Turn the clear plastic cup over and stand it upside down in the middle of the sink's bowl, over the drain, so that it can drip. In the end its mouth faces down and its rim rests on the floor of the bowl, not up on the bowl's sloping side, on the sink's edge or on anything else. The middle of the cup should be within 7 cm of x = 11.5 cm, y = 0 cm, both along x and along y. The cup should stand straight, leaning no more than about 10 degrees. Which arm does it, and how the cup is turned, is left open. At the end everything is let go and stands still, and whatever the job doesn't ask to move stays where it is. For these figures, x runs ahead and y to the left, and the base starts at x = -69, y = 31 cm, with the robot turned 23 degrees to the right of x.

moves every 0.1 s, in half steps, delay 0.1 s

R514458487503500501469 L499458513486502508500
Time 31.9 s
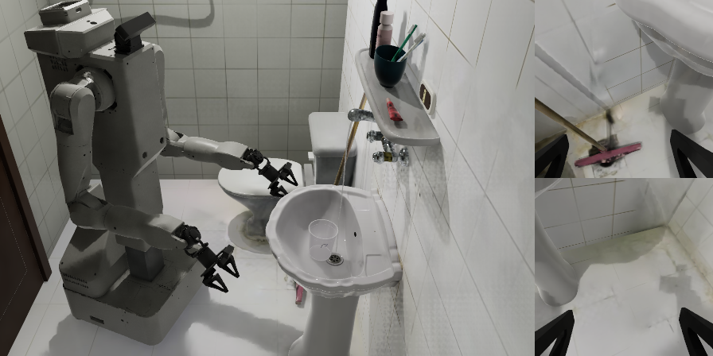C534 R475823566569562463462488409089e340793634 L534821698577559476462513409089e390793749 E500547

R528414469503500503469 L496418532474502515500
R546376459504500500482 L503384549469500513500
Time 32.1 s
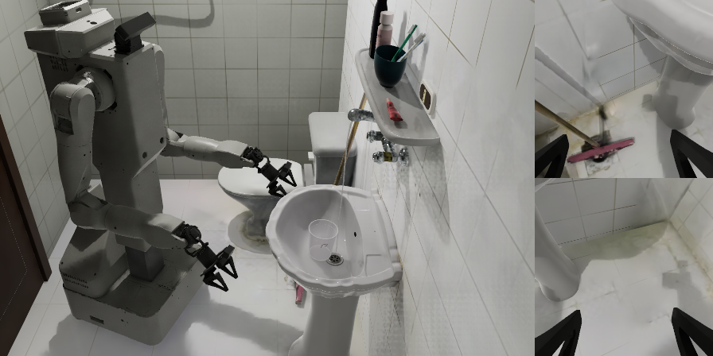C534 R475822566566566465462489408067e342793633 L532818698573562470459504409089e391793750 E500547

R548364449504502498500 L506382550469502513500
R534388457503502503500 L500392535468504516500
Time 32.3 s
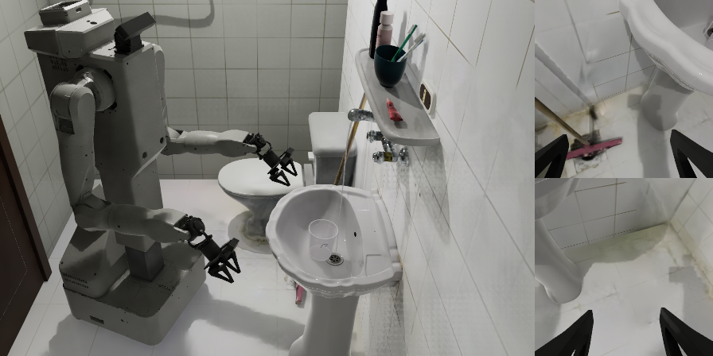C534 R479809563566567466462491408056e347792628 L533806703569562464459492409089e393792752 E500547

R526426474501500502500 L500436522482502508500
R524426475504500509500e470410250 L498426527479504513500e560460655
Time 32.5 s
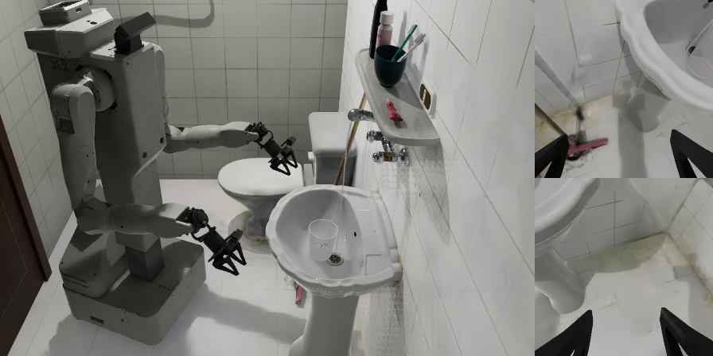C534 R484799560569564466461493408057e350790620 L533797704567560457459481411089e396792756 E500547

R536412476507502512500e498388240 L500412530473504518500e570448659
R554386484508502514500e531370241 L500394522464506522500e578436658
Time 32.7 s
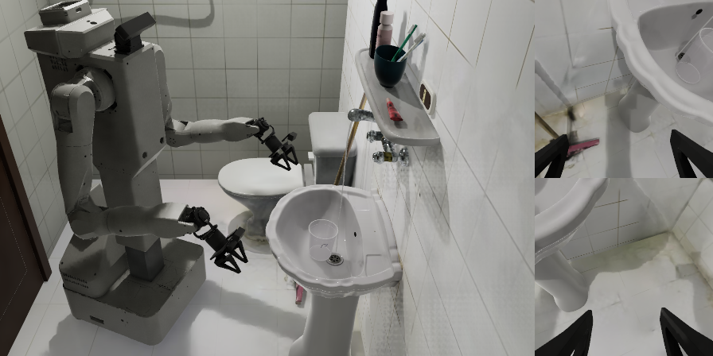C534 R485798561568566468462494408057e348788610 L533792706565560453459474412089e400789766 E500547

R566388502510502513488e556374274 L501396502462506523500e576440627
R569402519511502515488e575384314 L502402490462506523500e571448591
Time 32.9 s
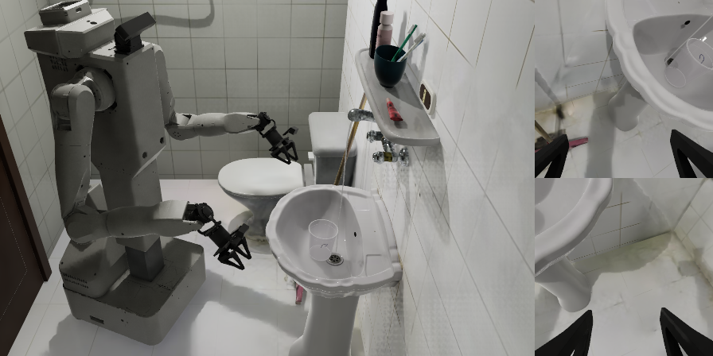C534 R489793562568567470463496407054e349784599 L533786707561559447460465415089e404786775 E500547

R566418526509504516493e583400358 L505412481466506521500e563460560
R563438536509504516500e586424407 L507428471470504517500e552474530
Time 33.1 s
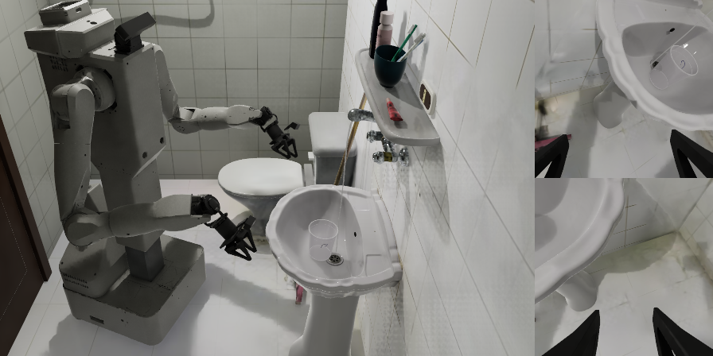C534 R495786566566570472463498407045e355776587 L532778705554557438462450422089e410782783 E500547

R564458549508504514500e589446449 L510448467477502512500
R569470564508502509500e588466482 L510468467482502508500
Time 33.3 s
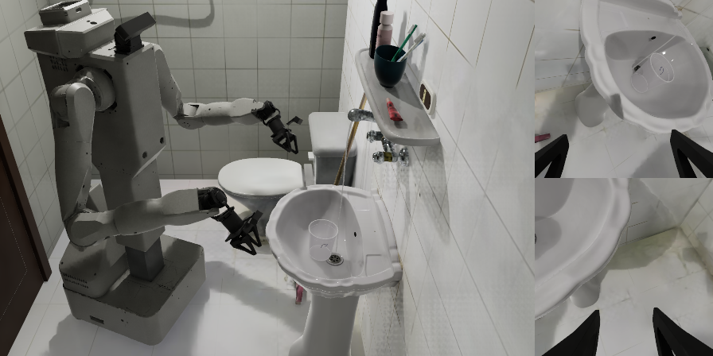C534 R498784568563573473462498407045e359773582 L533772702551554433463444426089e414780784 E500547

R552478545e562474487 L505488476488500507500e521486515
R544486542 L504494474488500507500e523478529
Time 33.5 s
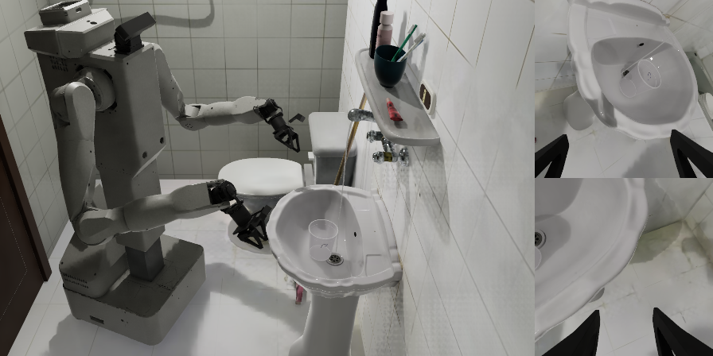C534 R504783575560576475462499407045e366770580 L534768698550551429464438430089e417780783 E500547

R536500539503502501500 L508494477490500507500
R540510548504504505500e547490508 L517486480488498507500
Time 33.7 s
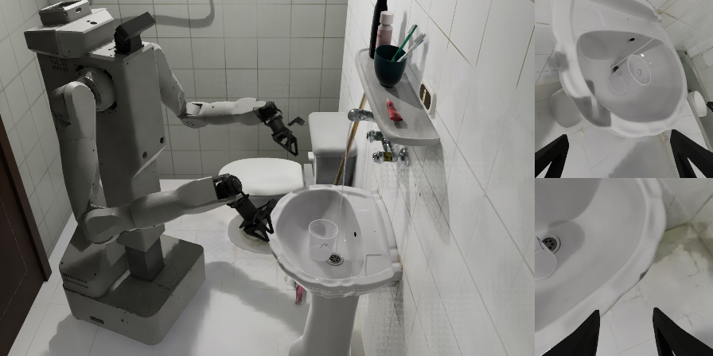C534 R508781578561575475462499407045e371769581 L533769695547550427465435433089e418778785 E500547

R533508553507498501500e535478490 L510486478489498505500e526480520
R534494540504498498500 L505490472489500505500e528474530
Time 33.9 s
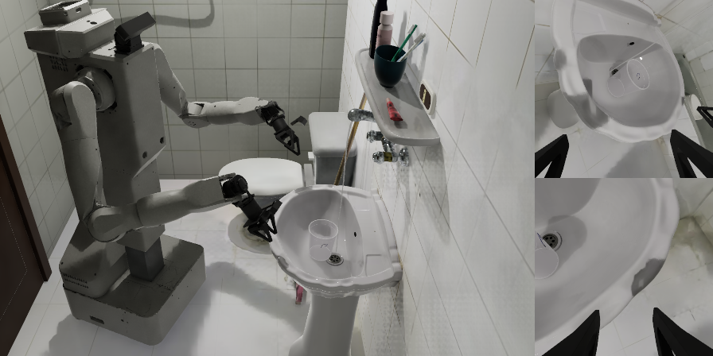C534 R512786590559578479464502407045e376768583 L535766691546546424467430437089e421777785 E500547

R538492523502506499500 L507494475490500507500e530474529
R545506544503504501500e551492522 L517488478488498507500
